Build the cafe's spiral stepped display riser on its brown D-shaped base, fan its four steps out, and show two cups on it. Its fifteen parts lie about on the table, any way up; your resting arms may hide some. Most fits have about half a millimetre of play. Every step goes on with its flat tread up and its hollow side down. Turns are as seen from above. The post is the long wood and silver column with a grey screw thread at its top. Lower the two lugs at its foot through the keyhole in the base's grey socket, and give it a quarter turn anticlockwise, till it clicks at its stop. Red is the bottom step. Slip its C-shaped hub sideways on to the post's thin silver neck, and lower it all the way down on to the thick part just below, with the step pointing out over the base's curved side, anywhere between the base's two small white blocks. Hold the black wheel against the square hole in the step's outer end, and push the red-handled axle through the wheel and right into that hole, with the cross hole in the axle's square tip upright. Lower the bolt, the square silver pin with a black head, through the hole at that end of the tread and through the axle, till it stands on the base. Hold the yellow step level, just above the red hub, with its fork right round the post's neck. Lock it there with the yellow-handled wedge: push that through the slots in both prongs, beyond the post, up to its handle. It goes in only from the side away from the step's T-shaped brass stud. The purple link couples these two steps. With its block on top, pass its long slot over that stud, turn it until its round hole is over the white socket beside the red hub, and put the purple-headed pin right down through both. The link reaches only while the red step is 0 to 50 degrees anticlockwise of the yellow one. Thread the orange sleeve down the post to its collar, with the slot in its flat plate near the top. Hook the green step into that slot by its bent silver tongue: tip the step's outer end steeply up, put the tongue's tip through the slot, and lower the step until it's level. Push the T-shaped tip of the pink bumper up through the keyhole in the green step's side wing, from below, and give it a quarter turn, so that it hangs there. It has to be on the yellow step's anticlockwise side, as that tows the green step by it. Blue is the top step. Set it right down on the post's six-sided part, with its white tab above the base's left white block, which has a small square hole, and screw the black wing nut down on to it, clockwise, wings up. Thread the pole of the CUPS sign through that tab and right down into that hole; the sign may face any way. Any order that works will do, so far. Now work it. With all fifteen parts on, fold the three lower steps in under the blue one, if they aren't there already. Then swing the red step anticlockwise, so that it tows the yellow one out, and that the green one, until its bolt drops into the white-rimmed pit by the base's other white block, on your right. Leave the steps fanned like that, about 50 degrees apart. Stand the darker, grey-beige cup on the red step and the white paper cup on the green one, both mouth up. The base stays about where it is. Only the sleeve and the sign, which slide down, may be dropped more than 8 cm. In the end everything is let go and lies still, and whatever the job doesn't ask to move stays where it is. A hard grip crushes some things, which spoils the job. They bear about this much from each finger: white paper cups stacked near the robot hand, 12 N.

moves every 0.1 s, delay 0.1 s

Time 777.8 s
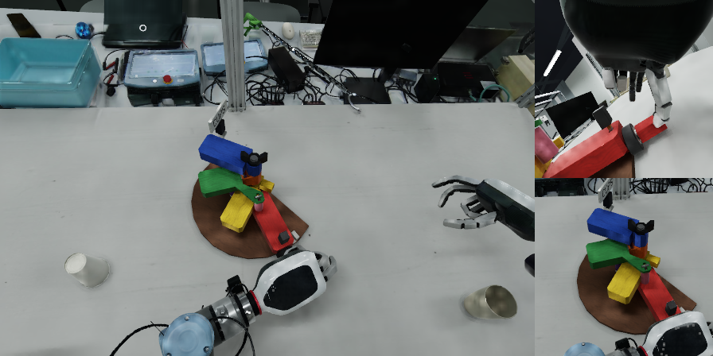C560 R617657326402520510514524596100 L538696297546589507417545466105

L507500506
L506500506
L505500506
L505500506
L504500505
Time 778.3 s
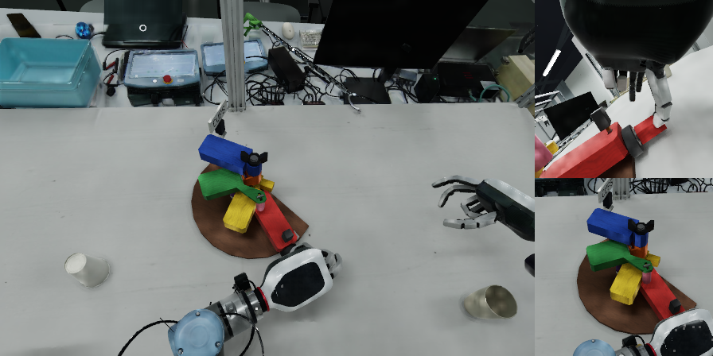C560 R617657326402520510514524596100 L542696298546589507417545466105

L504500505
L503500505
L503500505
L502500504
L503499504
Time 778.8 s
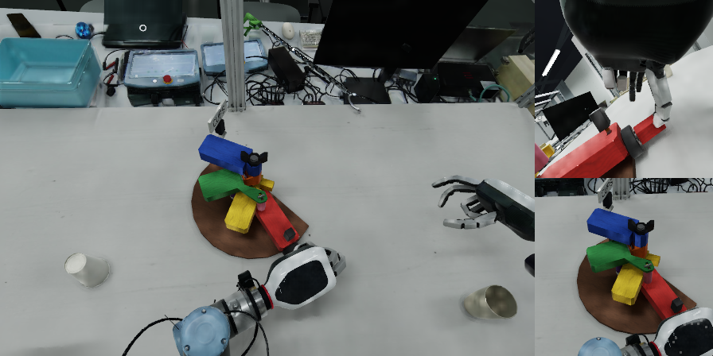C560 R617657326402520510514524596100 L544696299545589507417545466105

L502499504
L502499504
L501500505
L502500505
L502499504
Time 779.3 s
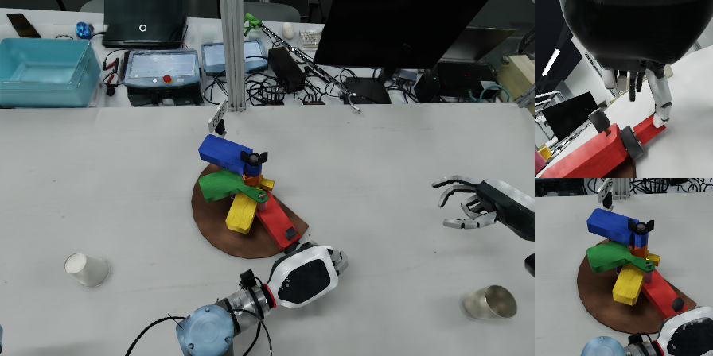C560 R617657326402520510514524596100 L545696300545589507417545466105

L502499504
L501499504
L501500504
L501499504
L501499504
